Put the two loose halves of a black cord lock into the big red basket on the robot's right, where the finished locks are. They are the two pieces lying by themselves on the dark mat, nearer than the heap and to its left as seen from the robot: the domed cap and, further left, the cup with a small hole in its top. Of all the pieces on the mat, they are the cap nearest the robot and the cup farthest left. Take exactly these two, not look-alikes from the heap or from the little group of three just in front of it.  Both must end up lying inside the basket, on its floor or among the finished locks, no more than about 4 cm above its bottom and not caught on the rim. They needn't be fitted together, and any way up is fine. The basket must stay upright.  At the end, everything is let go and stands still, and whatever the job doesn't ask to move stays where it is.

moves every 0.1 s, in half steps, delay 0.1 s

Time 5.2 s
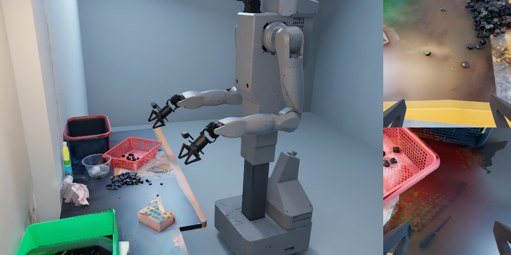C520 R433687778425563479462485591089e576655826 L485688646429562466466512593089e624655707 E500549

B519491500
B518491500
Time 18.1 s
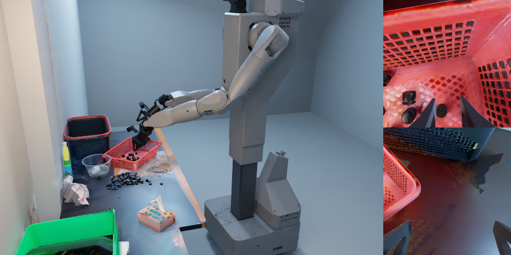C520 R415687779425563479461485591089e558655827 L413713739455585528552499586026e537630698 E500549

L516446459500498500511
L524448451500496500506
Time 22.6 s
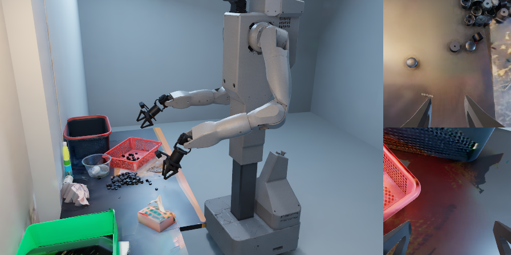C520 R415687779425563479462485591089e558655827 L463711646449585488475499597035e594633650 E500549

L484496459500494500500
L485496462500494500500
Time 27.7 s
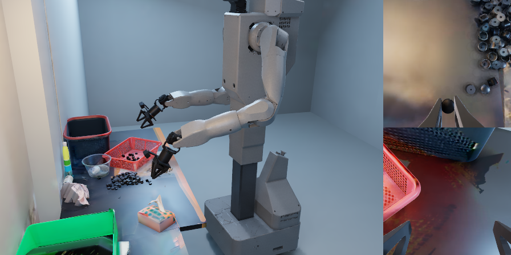C520 R415687779425563479462485591089e558655827 L450706639449585485471500596013e582629649 E500549

L477478573500512500490
L474476569498514499490
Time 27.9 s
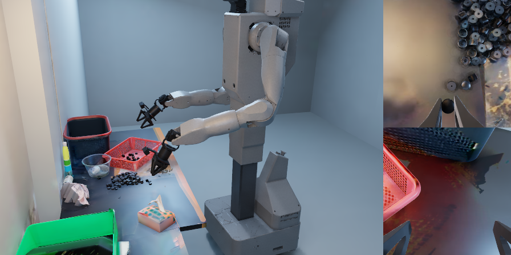C520 R415687779425563479462485591089e558655827 L449705646449585488475499597013e581630651 E500549

L473472567498516499490e476488495
L472472564499516502490e473484491
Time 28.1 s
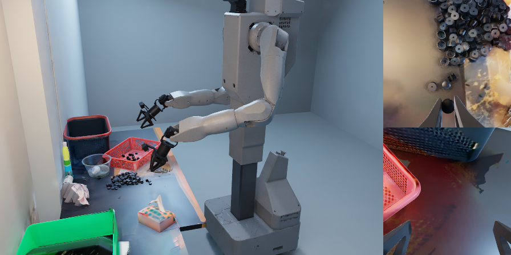C520 R415687779425563479462485591089e558655827 L446704654449586490480500598013e579630651 E500549

L470468559499516502490
L471472557499518502490
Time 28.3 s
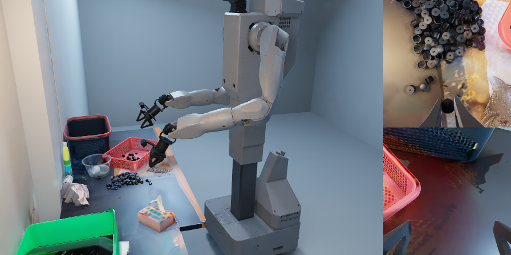C520 R415687779425563479462485591089e558655827 L444701662449586494487499599013e576629651 E500549

L473476562499518502490
L474482571500520500490
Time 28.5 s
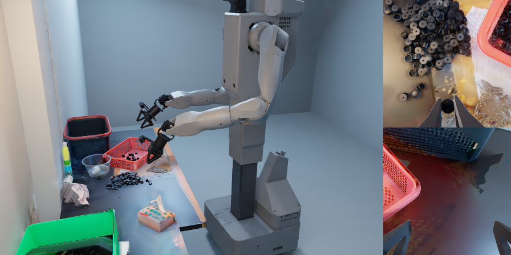C520 R415687779425563479462485591089e558655827 L441699666448585496492500600013e574628651 E500549

L473484578500522500490e461484500
L471484572499520502490e458480498
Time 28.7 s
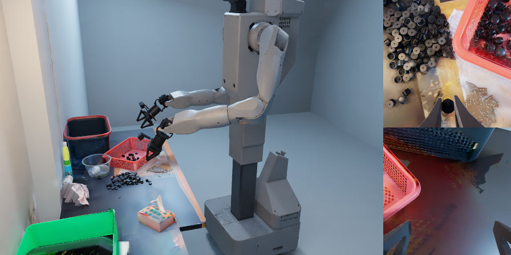C520 R415687779425563479462485591089e558655827 L439698674448586500500500600013e571627651 E500549

L468476563499518502490
L465476561501518503490
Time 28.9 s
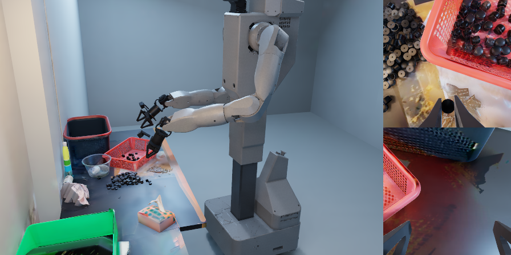C520 R415687779425563479462485591089e558655827 L437698681449586504507500600013e567626651 E500549

L468484569499520502490
L473494573500520500490
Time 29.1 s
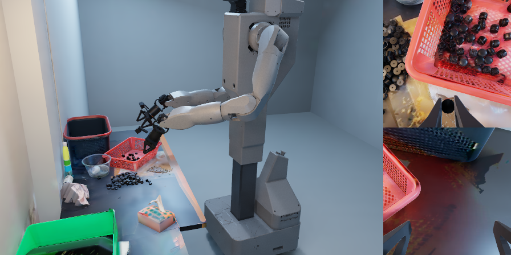C520 R415687779425563479462485591089e558655827 L434695688448585507514500599013e563625653 E500549

L474496571500518500490e452482513
L474498569500516500490e451480515
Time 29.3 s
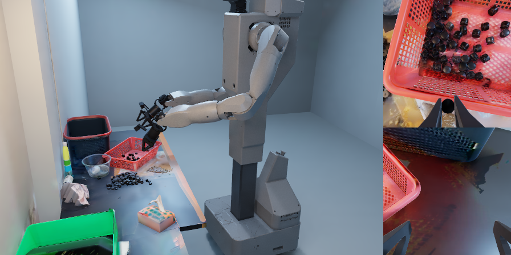C520 R415687779425563479462485591089e558655827 L432695696449585511521500598013e559624654 E500549

L467492566499516502490
L463494565500516504490
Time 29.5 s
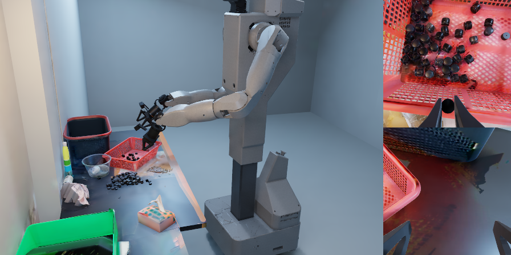C520 R415687779425563479462485591089e558655827 L430696703451586514527500596013e555622656 E500549

L468504569499516502490
L474518569500514500490
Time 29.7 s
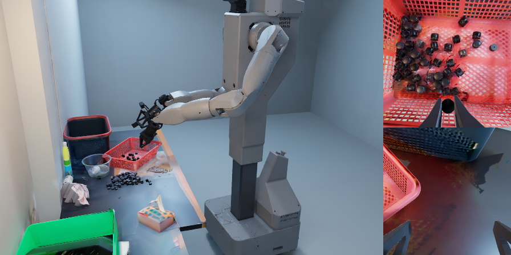C520 R415687779425563479462485591089e558655827 L426695709450585517532500595013e550621659 E500549

L474526569500512500490
L478536565500508500490
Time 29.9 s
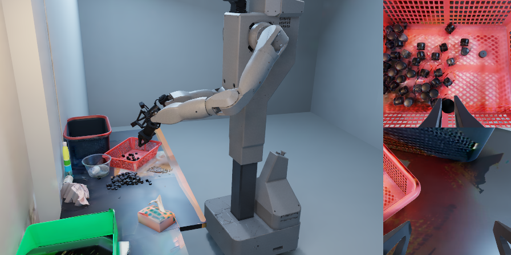C520 R415687779425563479462485591089e558655827 L424698715451585519537500593013e546621663 E500549

L480542561500506500490e461500549
L481544553e465502549
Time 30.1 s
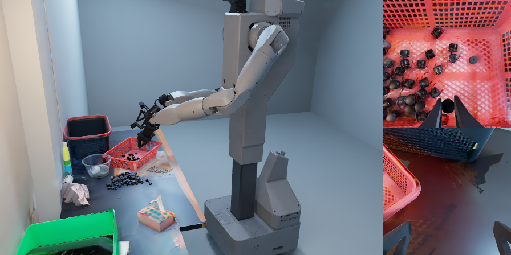C520 R415687779425563479462485591089e558655827 L422702721452585520539500592013e543622668 E500549

L482540540
L484528528
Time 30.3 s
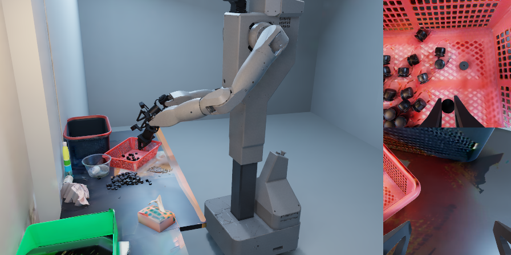C520 R415687779425563479462485591089e558655827 L421707726453586521540500591013e539622672 E500549

L494530521
L498530516
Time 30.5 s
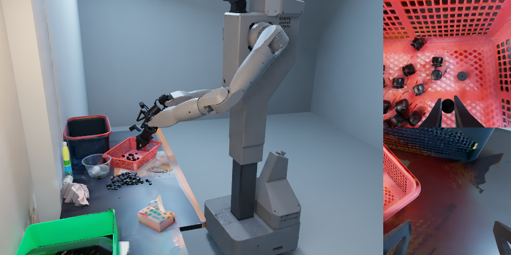C520 R415687779425563479462485591089e558655827 L419709729452585521540500592013e537623676 E500549

L500528511
L502524512
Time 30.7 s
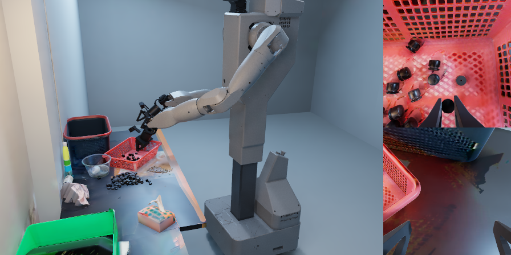C520 R415687779425563479462485591089e558655827 L418711730452585521540500592013e537623679 E500549

L502520512
L500518511
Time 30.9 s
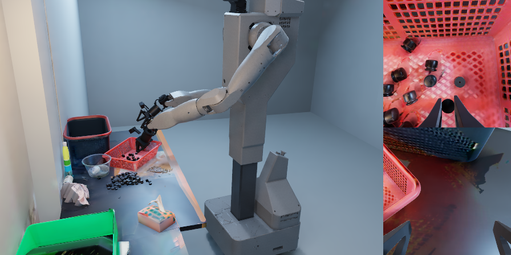C520 R415687779425563479462485591089e558655827 L418713730452585521540500592013e536624680 E500549

L501518509
L503520508
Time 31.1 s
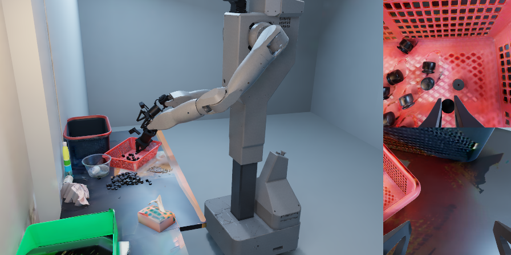C520 R415687779425563479462485591089e558655827 L417714731452585521540500592013e536624682 E500549

L504516506
L505512504
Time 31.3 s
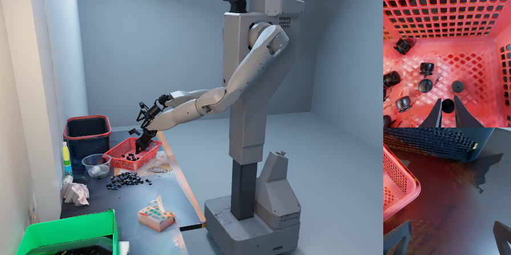C520 R415687779425563479462485591089e558655827 L417716732452585521540500592013e535624683 E500549

L504508501500500500514
L502504501500500500514
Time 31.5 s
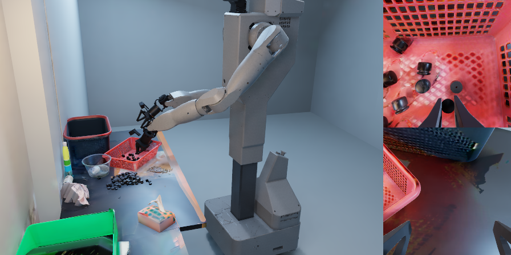C520 R415687779425563479462485591089e558655827 L417716732452585521540500592013e535624683 E500549

L504504501500500500512
L504506501
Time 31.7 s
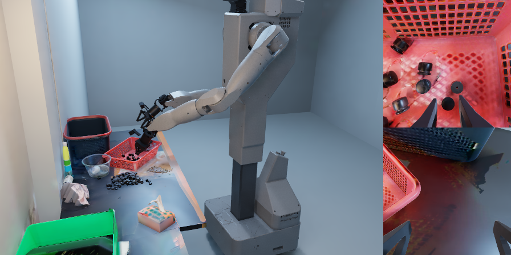C520 R415687779425563479462485591089e558655827 L417716732452585521540500592024e535624684 E500549

L504504501
L504504501
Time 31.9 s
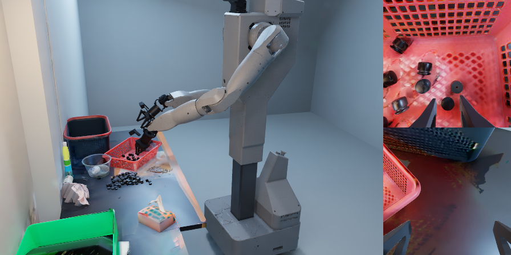C520 R415687779425563479462485591089e558655827 L418717732452585521540500592025e535624684 E500549

hold
hold
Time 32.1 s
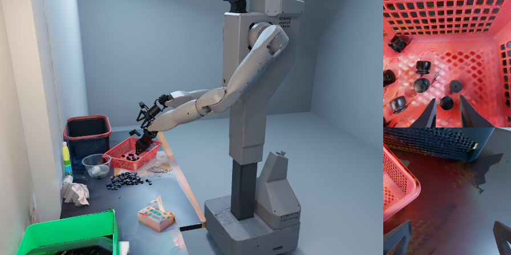C520 R415687779425563479462485591089e558655827 L418717732452585521540500592025e535625684 E500549

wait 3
L500490500
L501478498
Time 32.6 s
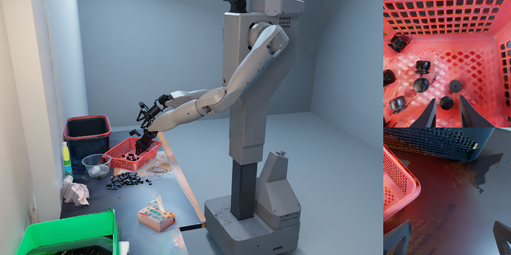C520 R415687779425563479462485591089e558655827 L418717732452585521540500592025e535625684 E500549

L501456498
L500440494
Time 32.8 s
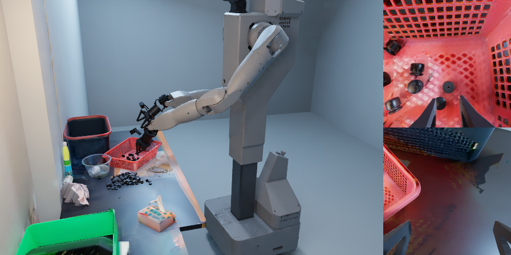C520 R415687779425563479462485591089e558655827 L419715735452585522541500591025e536624682 E500549

L505436483
L506434481
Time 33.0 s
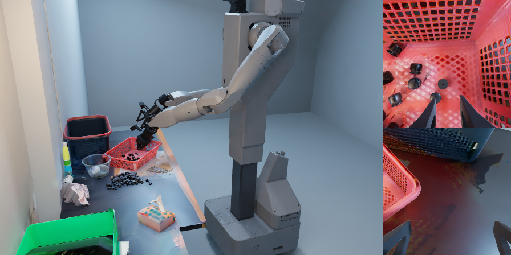C520 R415687779425563479462485591089e558655827 L420709735452585522541499591025e537624679 E500549

L510434480500498500540
L516436483500500500540
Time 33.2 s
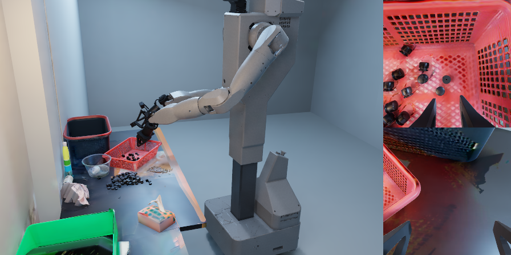C520 R415687779425563479462485591089e558655827 L420703734452585522541500591032e539623675 E500549

L523440481500500500540
L526444478500500500532
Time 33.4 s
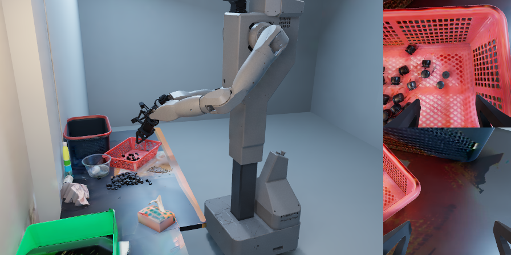C520 R415687779425563479462485591089e558655827 L422697733452585522541499591064e540622671 E500549

L522458478500498500520e512478453
L518472481498498499508e504474458
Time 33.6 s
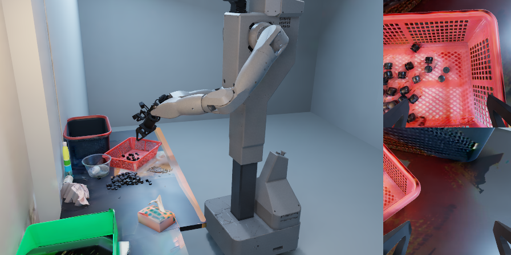C520 R415687779425563479462485591089e558655827 L425691732452585522541499591086e542621666 E500549

L505482487
L494486489
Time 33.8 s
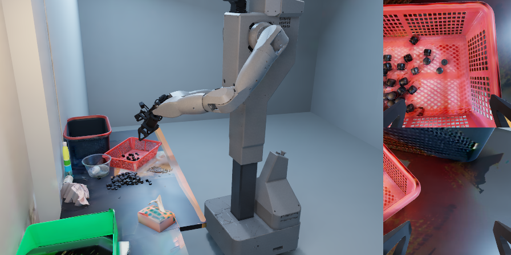C520 R415687779425563479462485591089e558655827 L428690731453586522541499591089e543619663 E500549

L494492493
L497496497
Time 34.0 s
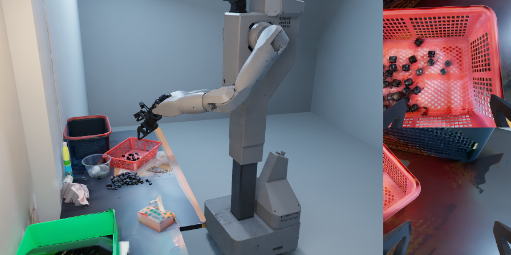C520 R415687779425563479462485591089e558655827 L427689730453585521540499591089e543618663 E500549

L499496497
L499496497
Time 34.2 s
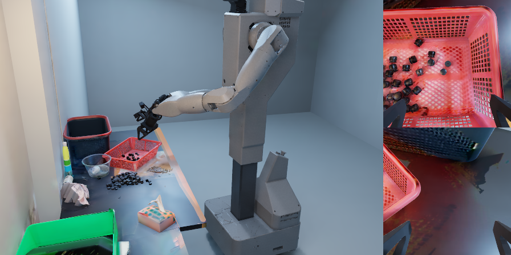C520 R415687779425563479462485591089e558655827 L427689730453585521540499591089e543618663 E500549

L499498497
hold
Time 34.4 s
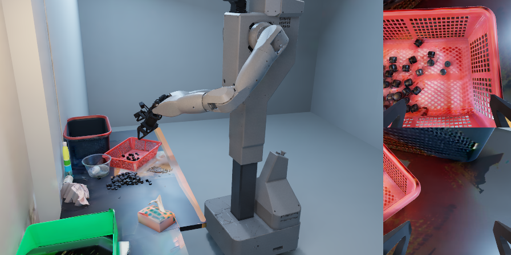C520 R415687779425563479462485591089e558655827 L427689730453585522541499591089e543618663 E500549

L498500495
L499498497
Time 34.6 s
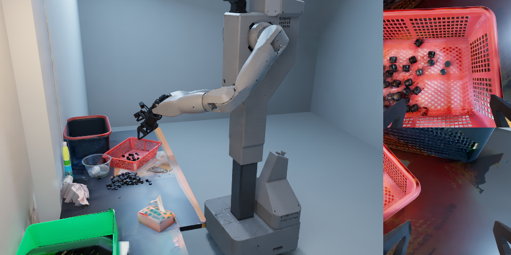C520 R415687779425563479462485591089e558655827 L427689730453585521540500591089e543618662 E500549

hold
hold
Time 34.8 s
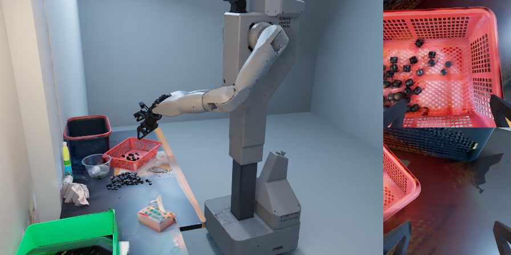C520 R415687779425563479462485591089e558655827 L427689730452585521540500591089e543618662 E500549

hold
hold
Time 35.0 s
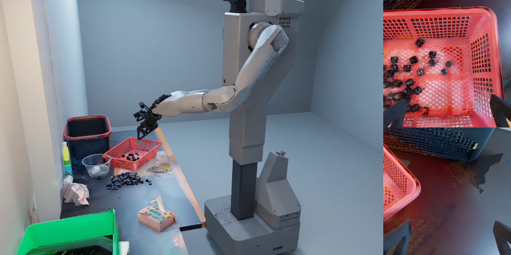C520 R415687779425563479462485591089e558655827 L427689730452585521540500591089e543618662 E500549

hold
hold
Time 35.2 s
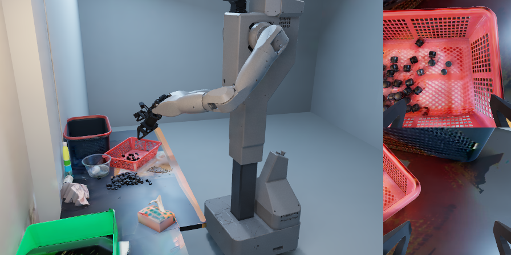C520 R415687779425563479462485591089e558655827 L427689730452585521540500591089e543618662 E500549

done
